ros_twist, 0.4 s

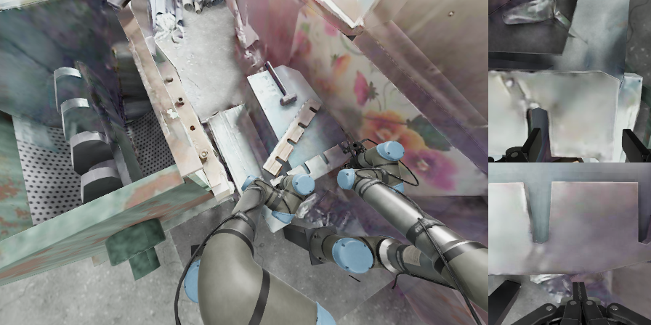R 364 -469 41, 5 -6 -100, 35 -93 8, 1. L 319 -124 5, 12 -3 -99, -39 92 -7, 87. Camera 219 144 895, 26 -9 -96, -12 -99 6

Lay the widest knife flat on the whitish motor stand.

right_twist: {linear: {x: -0.004, y: -0.002, z: -0.009}, angular: {x: 0.00, y: 0.00, z: 0.00}}
right_gripper: {position: 0.000}
left_twist: {linear: {x: -0.002, y: -0.003, z: -0.009}, angular: {x: -0.02, y: 0.01, z: -0.03}}
left_gripper: {position: 0.087}
